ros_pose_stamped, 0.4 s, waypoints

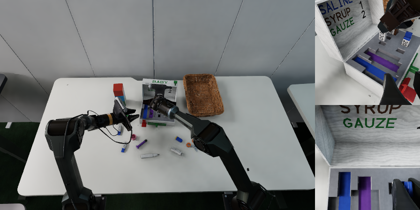R 490 7 100, 57 -7 -82, -12 -99 0, 10. L 416 137 114, 44 -79 -42, -87 -49 0, 29. Camera -89 43 963, 55 -2 -84, -2 -100 1
right_pose: {position: {x: 0.4901, y: 0.0066, z: 0.1004}, orientation: {x: 0.952, y: -0.056, z: 0.301, w: 0.019}}
right_gripper: {position: 0.0103}
left_pose: {position: {x: 0.4155, y: 0.1374, z: 0.1142}, orientation: {x: 0.726, y: -0.427, z: 0.464, w: 0.275}}
left_gripper: {position: 0.0289}

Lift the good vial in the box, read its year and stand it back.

right_pose: {position: {x: 0.4855, y: 0.0049, z: 0.0947}, orientation: {x: 0.952, y: -0.054, z: 0.301, w: 0.009}}
right_gripper: {position: 0.0000}
left_pose: {position: {x: 0.4155, y: 0.1374, z: 0.1142}, orientation: {x: 0.726, y: -0.427, z: 0.465, w: 0.274}}
left_gripper: {position: 0.0300}
